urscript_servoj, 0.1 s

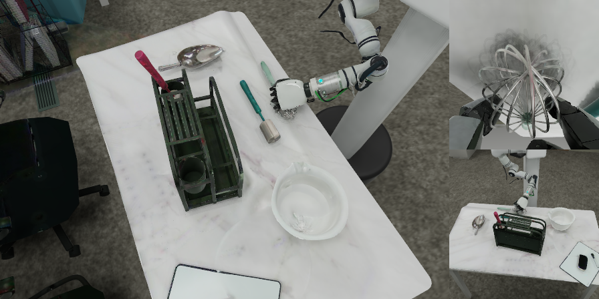R joints -5 -120 -144 54 -86 -93 56, 252 -55 21, -53 -26 -80, 44 -90 0, 48, tips 23 52 166, 21 125 175, 2 86 100, -18 84 90, -36 85 87. Camera 951 -144 941, -45 -8 -89, -17 99 0
servoj([-0.0829, -2.0981, -2.5058, 0.9386, -1.4945, -1.6233, 0.9836])
rq_move(126)
set_thumb([0.023, 0.052, 0.166])
set_index([0.021, 0.125, 0.175])
set_middle([0.002, 0.086, 0.100])
set_ring([-0.018, 0.084, 0.090])
set_little([-0.036, 0.085, 0.087])

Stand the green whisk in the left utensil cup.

servoj([-0.0961, -2.0803, -2.5658, 1.1285, -1.4801, -1.6761, 0.8260])
rq_move(255)
